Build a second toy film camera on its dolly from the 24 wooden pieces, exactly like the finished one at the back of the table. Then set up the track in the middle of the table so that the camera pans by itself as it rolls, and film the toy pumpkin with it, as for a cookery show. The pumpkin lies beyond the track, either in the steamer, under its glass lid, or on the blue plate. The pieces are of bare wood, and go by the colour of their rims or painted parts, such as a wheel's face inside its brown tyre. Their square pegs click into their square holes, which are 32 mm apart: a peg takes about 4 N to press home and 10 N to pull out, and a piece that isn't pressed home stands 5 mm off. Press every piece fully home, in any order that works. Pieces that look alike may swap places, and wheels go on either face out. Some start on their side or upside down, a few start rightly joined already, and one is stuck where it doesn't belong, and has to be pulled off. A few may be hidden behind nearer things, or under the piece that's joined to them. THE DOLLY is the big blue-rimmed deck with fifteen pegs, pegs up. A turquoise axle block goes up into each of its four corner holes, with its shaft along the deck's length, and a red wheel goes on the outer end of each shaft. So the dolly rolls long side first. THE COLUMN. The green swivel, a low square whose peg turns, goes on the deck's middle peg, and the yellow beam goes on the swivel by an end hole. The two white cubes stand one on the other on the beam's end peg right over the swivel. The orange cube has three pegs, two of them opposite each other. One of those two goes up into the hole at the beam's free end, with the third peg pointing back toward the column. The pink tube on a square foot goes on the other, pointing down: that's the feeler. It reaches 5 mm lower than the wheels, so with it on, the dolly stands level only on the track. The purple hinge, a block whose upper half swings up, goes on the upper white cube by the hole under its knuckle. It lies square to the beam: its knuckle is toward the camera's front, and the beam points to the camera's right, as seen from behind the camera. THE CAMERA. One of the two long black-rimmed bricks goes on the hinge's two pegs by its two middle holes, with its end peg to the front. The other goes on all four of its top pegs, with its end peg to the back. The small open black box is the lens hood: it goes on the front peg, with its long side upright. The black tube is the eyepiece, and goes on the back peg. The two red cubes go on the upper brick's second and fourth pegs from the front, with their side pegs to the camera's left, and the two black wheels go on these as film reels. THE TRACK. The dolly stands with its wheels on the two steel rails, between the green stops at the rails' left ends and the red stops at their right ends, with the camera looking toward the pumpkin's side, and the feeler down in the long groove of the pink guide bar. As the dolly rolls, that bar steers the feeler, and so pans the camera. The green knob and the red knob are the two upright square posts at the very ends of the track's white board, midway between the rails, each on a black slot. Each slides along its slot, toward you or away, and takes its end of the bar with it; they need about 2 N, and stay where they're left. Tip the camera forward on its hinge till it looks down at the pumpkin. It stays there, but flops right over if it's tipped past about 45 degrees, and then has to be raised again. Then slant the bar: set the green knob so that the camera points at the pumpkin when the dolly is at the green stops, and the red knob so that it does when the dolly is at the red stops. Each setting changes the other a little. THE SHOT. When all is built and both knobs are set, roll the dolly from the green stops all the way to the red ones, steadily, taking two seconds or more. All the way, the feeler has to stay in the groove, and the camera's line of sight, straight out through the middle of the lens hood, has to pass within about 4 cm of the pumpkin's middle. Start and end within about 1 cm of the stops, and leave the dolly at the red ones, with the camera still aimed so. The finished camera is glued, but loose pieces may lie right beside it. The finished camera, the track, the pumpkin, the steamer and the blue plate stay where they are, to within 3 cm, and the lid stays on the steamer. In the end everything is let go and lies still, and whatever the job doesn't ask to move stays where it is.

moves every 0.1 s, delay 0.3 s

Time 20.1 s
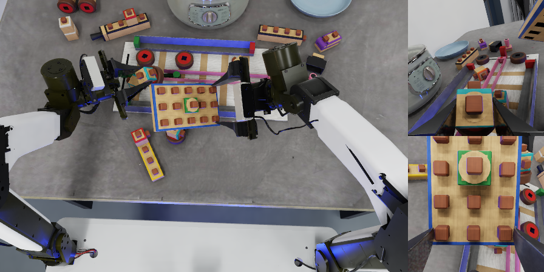C570 R501657330423562517490463592077 L466661350592515537532528410031

R492489509504498507490 L520504483507510497490
R492490509504498507490 L522506483508511496490
R494492508503498506490 L519507484506510497490
R496494506502499504490 L516502486505507497490
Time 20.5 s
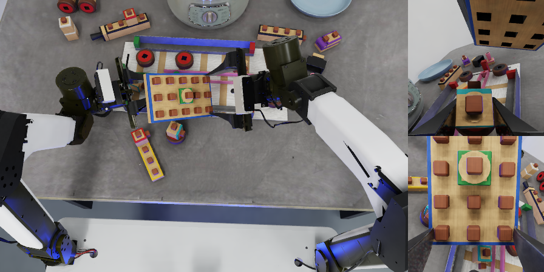C570 R497653334417553517491457590077 L474662344597507525521537409031

R497495504 L515501489505505497490
R498496504501500502490 L515501489504505498490
R498498503 L510501493502504499490
R499499502 L508499495
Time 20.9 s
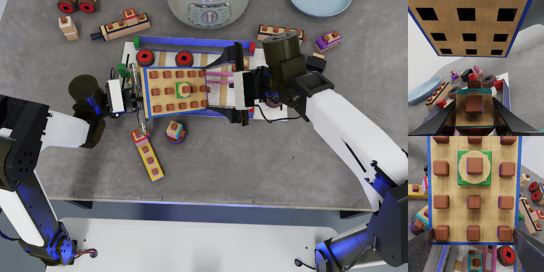C570 R495651336414548517492453588077 L481664338599500513512545411031

L507499496500501499490
L507499496
L506499497500501500490
L505500498
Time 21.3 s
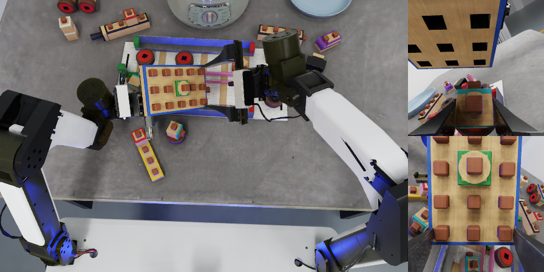C570 R495650337413547517492453588077 L485664335600498508508548413031

L505499499
L505497499
L503497500
hold
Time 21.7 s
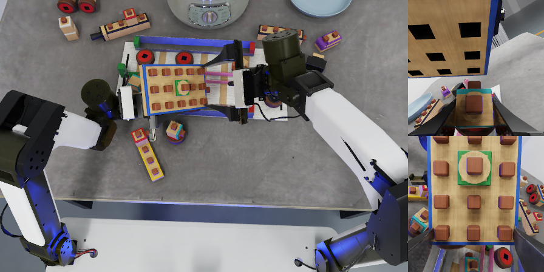C570 R495650337413547518492453588077 L487663334600498505506549413031

hold
L499501501
hold
hold
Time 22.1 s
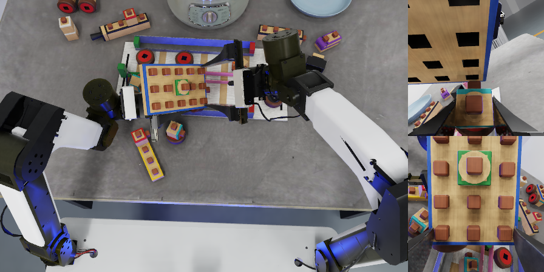C570 R495650337413546518493453588077 L489662333600498505505549413031

hold
hold
hold
hold
hold
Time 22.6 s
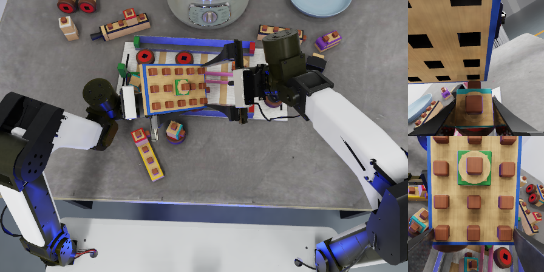C570 R495650337413546518493453588077 L489662333600498506506549413031

hold
L500500501
L501500501499500499490
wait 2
L502500500499501499490
L502500500
